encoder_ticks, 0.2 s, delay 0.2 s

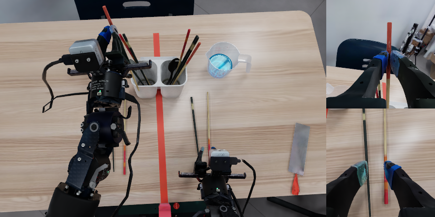R joints -22 22 -34 87 32 -34 11, 223 -124 52, 84 -4 -54, -6 -100 -3, 21. L joints -15 -9 23 97 -23 23 8, 435 92 315, 100 -6 3, -6 -97 25, 4. Camera 140 7 754, 28 -2 -96, -5 -100 1
1793,2293,1665,3038,2410,1664,2170,21,1882,1949,2312,3146,1781,2310,2144,4

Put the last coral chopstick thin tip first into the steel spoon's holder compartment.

1745,2273,1718,3050,2356,1686,2115,22,1858,1982,2315,3060,1785,2273,2021,0
